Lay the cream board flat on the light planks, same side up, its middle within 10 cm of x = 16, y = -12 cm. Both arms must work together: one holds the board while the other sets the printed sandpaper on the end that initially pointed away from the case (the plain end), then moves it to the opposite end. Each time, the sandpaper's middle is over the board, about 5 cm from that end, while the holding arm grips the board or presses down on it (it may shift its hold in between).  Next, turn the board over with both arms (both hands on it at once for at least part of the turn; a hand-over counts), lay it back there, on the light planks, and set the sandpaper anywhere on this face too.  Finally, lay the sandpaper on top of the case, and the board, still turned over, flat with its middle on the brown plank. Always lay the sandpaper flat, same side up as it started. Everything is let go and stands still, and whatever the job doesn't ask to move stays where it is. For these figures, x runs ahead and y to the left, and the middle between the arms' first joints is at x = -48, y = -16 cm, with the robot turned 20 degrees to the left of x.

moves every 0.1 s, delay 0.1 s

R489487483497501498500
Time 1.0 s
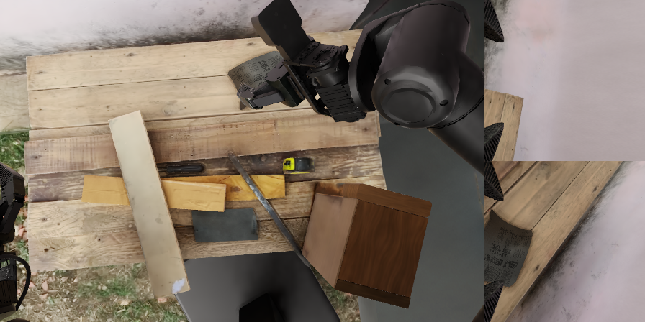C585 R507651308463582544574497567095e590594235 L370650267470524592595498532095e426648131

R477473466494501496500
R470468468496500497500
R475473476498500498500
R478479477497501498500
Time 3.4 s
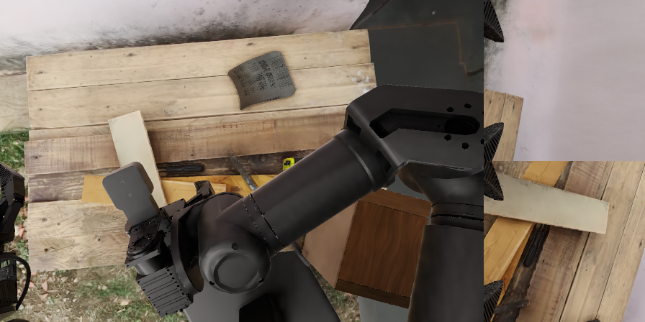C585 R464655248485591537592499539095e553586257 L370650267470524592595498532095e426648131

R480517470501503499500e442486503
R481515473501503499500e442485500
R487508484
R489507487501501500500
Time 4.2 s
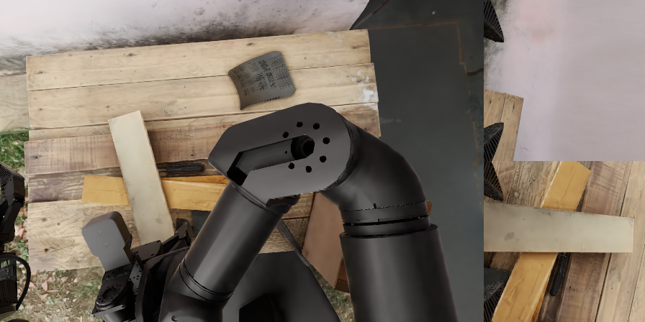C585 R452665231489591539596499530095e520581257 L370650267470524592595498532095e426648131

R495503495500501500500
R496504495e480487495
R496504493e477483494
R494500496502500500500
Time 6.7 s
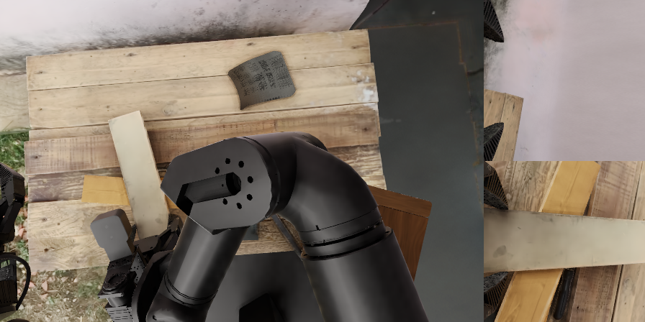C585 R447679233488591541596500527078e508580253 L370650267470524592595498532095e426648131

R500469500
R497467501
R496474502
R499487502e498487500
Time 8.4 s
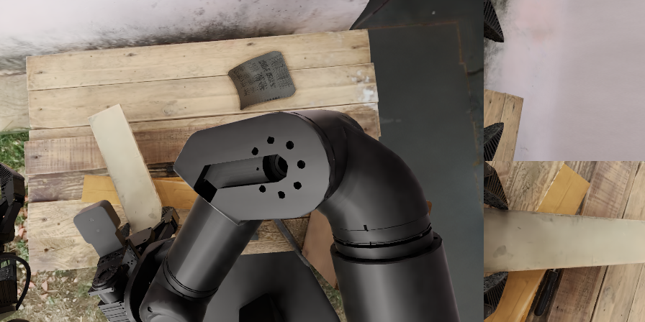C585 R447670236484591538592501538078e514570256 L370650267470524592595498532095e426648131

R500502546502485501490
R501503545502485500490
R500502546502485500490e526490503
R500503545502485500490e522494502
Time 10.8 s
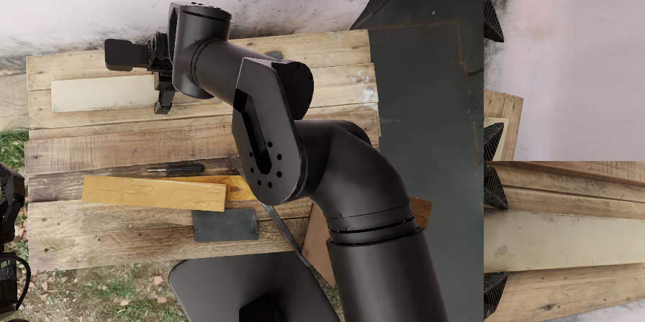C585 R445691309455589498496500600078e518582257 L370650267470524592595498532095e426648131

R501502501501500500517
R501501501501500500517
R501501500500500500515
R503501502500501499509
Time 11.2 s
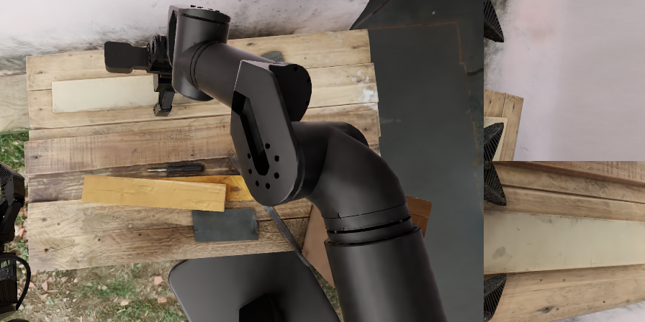C585 R444692309454589499496499600089e518583256 L370650267470524592595498532095e426648131

R502501502
R502502500
hold
hold
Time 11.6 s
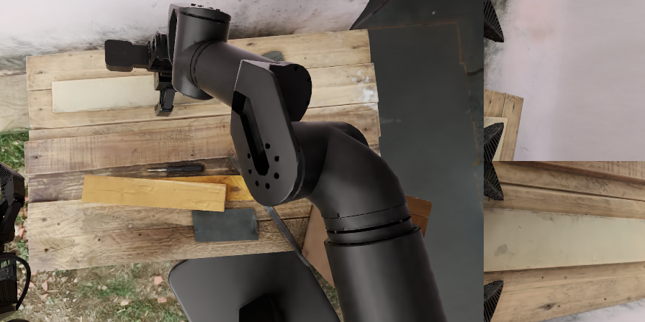C585 R445691310455589499496499600095e518581257 L370650267470524592595498532095e426648131

R502477499
R504452499
R501449506e521465507
R501463508e516479504
R500485501
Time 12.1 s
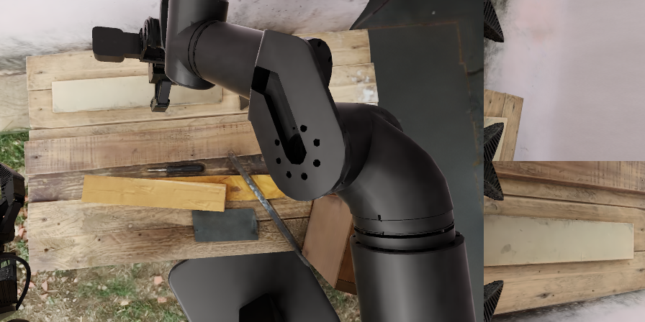C585 R446679309456590499496499600095e522572258 L370650267470524592595498532095e426648131

R501494501
R500498501
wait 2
R509499498502501499500 L512505507498504507500
R517499496504503498500 L524509514495509514500
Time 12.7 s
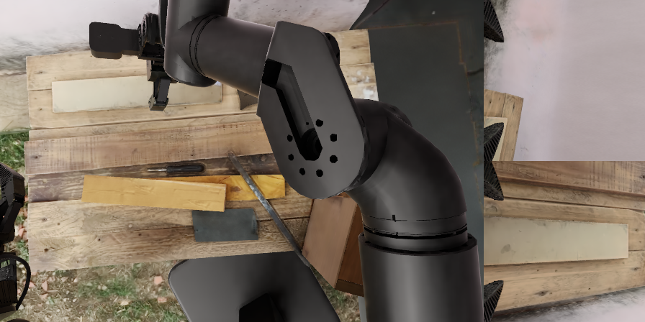C585 R446676309455589500497499600095e525570259 L371650267470523592595500531095e425648131

R522499494505504497500 L534514518494512516500e470493490
R522498494505504496500 L533512518494512516500e468491494
R522498493505503496500 L533513518494512516460
R521498494505503497500 L534511519494512516460
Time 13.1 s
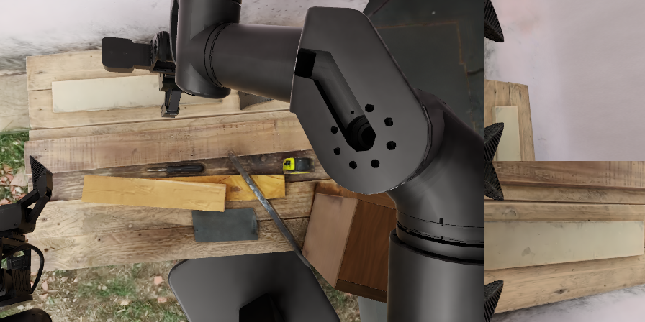C585 R454676307460591509502491600095e532564259 L382654273478524594596523517093e416646129

R522499494505504497500 L533512519494511516460
R522499494505504496500 L532511519495511517460
R521499493505503496500 L533511519495512517460
R521499493505503497500e518496500 L533511518494512516460
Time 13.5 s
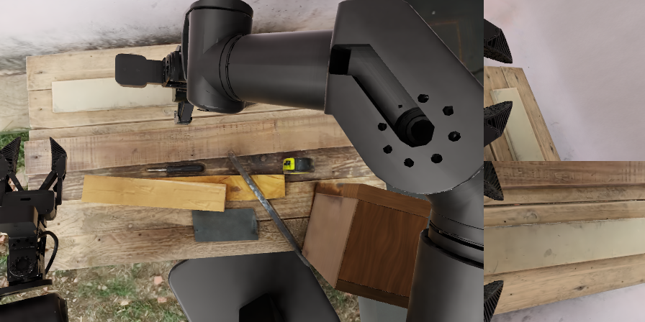C585 R461676305465592516506485599095e537560259 L393658279485527595590543502050e410644132

R522500493505504497500e519498500 L532510518494511516462
R521499493505504497500 L532511519494511516475
R519499492504504497500 L532511519494512517489
R520499493505504497500 L531511518495512517500
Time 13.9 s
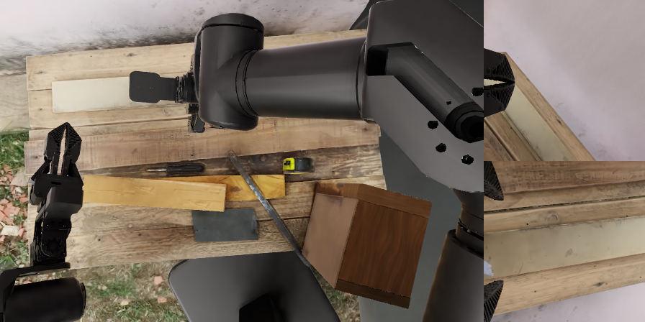C585 R470677302471592525510477597095e543559259 L406663286493532595577562485000e405641139

R522500494505503496500 L530511518495511517500
R522500493504503496500 L531512518494511516500
R521500494505504497460 L532510519494511516500
R521500493505504497460 L531509519495511517500
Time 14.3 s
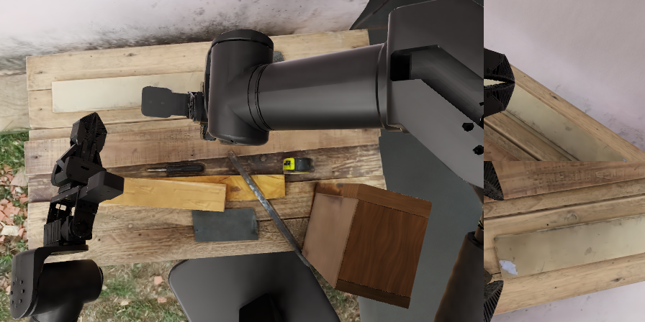C585 R479676299478591534514468594093e548557258 L419669293500539592553578467000e403637149

R522501491505504496460 L531510518495511517500
R521500493505503496460 L531511518495511516500
R521501492505503497469e514506499 L531510518495511516500
R522500493505504497479e514507499 L531510518494512517500
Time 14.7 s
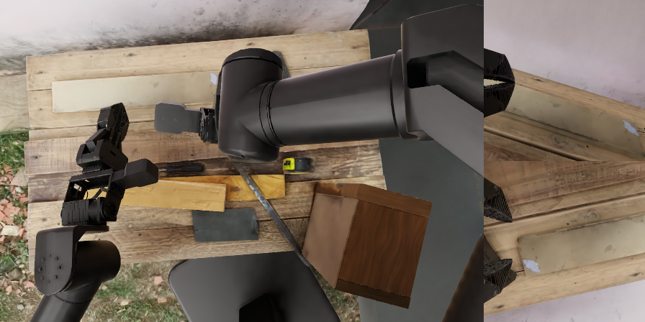C585 R487676297485589543517460590043e551557257 L431673300504546589528585455000e404634161

R522502490504504497490 L530510518495511517500
R519502492503503497500 L525509517496509515500
R514503494502502498500 L517507510497506509500
R512502495502502498500 L510509507498504505500
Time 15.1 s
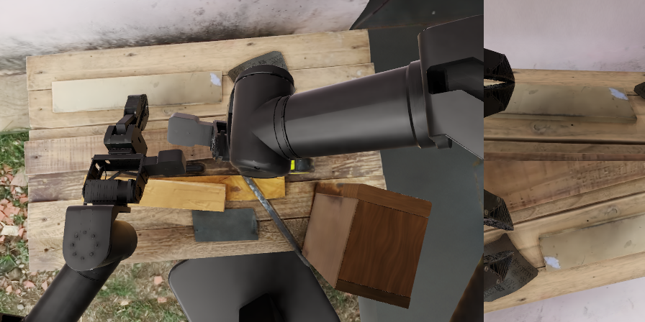C585 R495676294490587549520454586028e556559257 L443678305505553585504585447000e408629172

R513502494502502498500 L506513505499503504500e503493511
R512502495502502498500 L507513504499503504500e504494510
R508502496 L503506502499502503500
R503502497 L501505501
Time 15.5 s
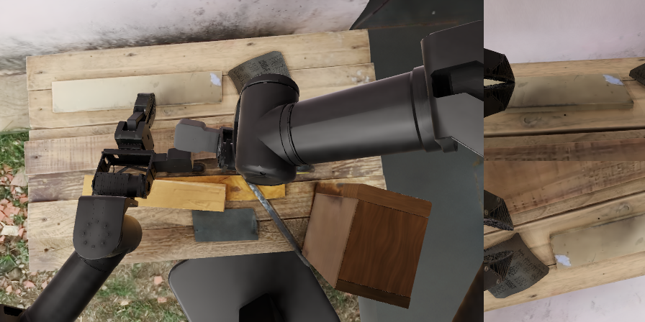C585 R499676293494585552521450584028e557560257 L445682307506554584498584446000e409627175

R502502498 L500507500
R502502499 L501509499
R502502499 L502510498
L502510497
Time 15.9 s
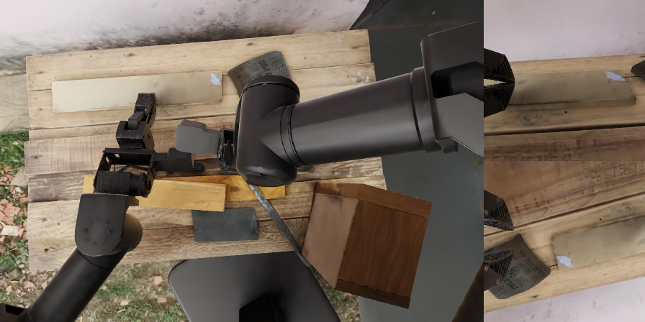C585 R499676293494585552521450584028e557560257 L445683308506554584496584446000e410627176

L501510497
L501508497
L501507497
L501507496
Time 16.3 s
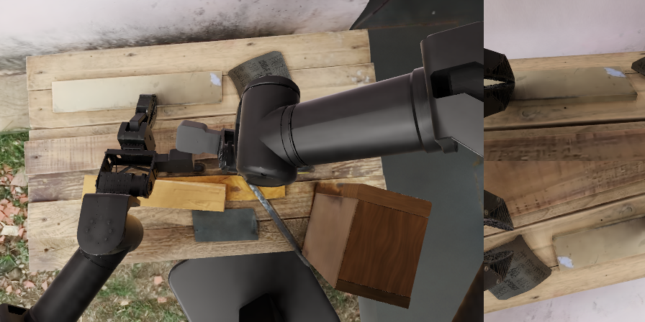C585 R499676292494585552521450584028e557560257 L445685308506554584496584447000e411628176

L501507496
L501507496e499498502
L501507496e499498502
L501507496
L501506496
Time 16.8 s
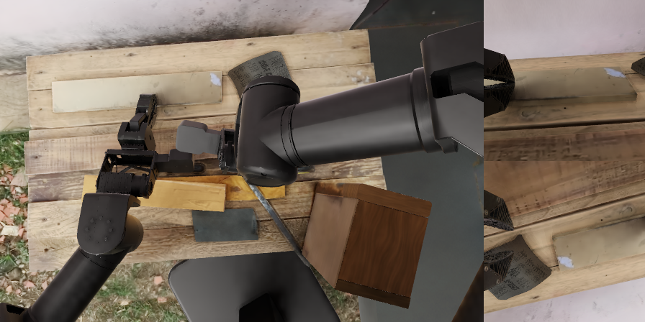C585 R499676293494585552521450584028e557560257 L445685308506553584497585447000e410627176

L501506496
L501507496
L501506497
L501506497
L501506497
L501506497
R499507504 L501506497
R499514509 L501506497
R499518511500501499500 L501506497
R499518510 L501506497
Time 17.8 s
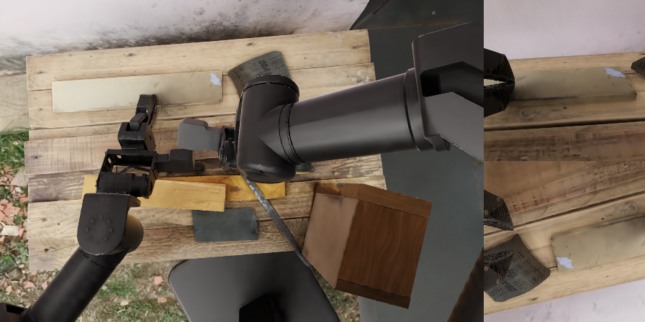C585 R500680295494585552521450584028e556562257 L445685308506553584496585447000e410627176

R498515508 L501506497
R498512507 L501506497
R498508505500500500487 L501506497
R498506504500500500487 L501506497
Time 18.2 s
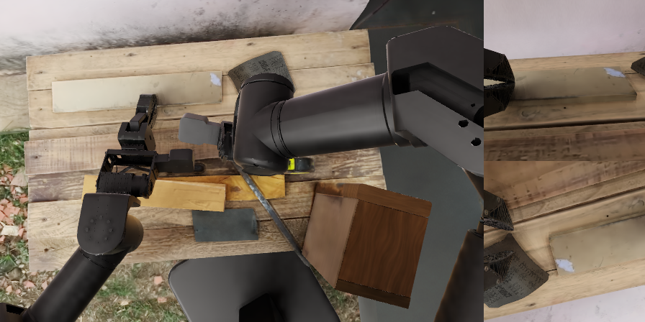C585 R499685298495585552521450584027e553565258 L445685308506553584496585447000e410627176

R499503502500500500475 L501506497
R499501502501500500481 L501506497
R498500501500500501489 L501506497
R499501500500500500489 L501506497
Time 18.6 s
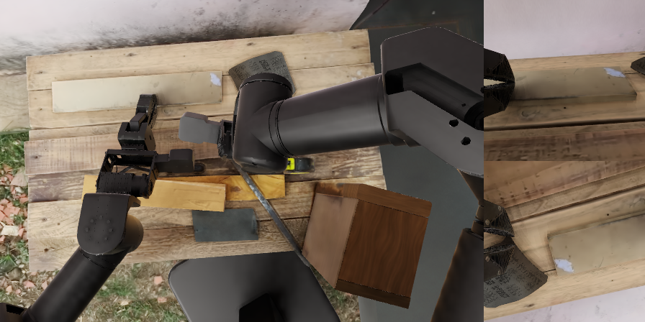C585 R499686299495585552521450584011e552565258 L445685308506553584496585447000e410627176

R500501500500500500489 L501506497
R500487503 L501506497
R501473505 L501506497
R502459514 L501506497
